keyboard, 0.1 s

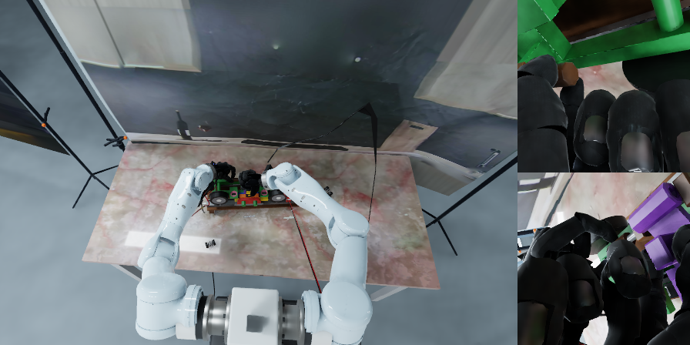R -47 1105 654, -5 87 50, 100 4 3, 11, tips -22 -130 201, -1 -151 183, -6 -127 125, 12 -123 117, 18 -112 91. L -118 1121 686, 70 70 -15, -5 26 97, 13, tips -1 134 207, 11 145 193, 4 121 123, 13 120 110, 29 119 94. Camera 1274, 0 84 54, 100 0 0

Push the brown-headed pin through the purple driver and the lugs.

R> x11 L> a1 x13
